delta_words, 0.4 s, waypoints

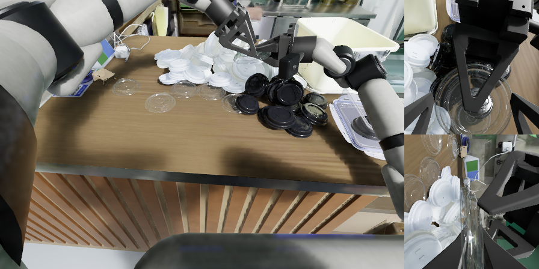R 130 212 499, -91 19 37, -18 -98 8, 10. L 124 199 502, 74 65 -19, -20 -6 -98, 82. Base. Camera 373, 0 72 70, 100 -1 0

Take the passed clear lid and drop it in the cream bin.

R right 91 up 36 away 34 tipnear 13 cw 23 tipleft 7 close 1 L left 104 down 11 near 2 tipaway 2 ccw 10 tipleft 10 open 1
